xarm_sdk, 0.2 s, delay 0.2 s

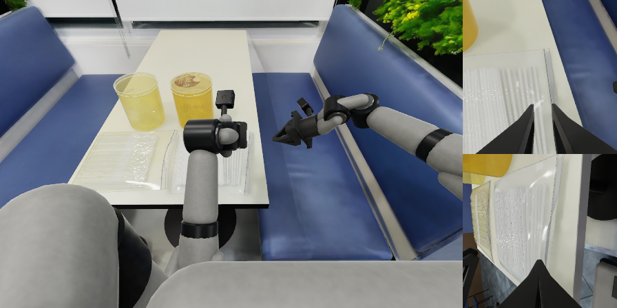R 569 -73 95, 28 74 -61, 1 -64 -77, 0. L 549 50 126, 73 -25 -64, -19 -97 17, 17. Base. Camera 63 58 559, 69 0 -73, 0 -100 0
right.set_servo_cartesian([568.5, -73.2, 95.5, -128.7, -10.6, -12.2])
right.set_gripper_position(0)
left.set_servo_cartesian([549.3, 50.1, 125.8, 164.8, -48.8, 0.6])
left.set_gripper_position(158)
base.move(0.0, 0.0, 0.0)

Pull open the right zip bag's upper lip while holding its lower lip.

right.set_servo_cartesian([573.3, -69.1, 81.3, -129.9, -11.0, -12.2])
left.set_servo_cartesian([551.2, 39.9, 110.8, 165.5, -47.4, 0.3])
left.set_gripper_position(170)
base.move(0.4, 0.0, 0.0)
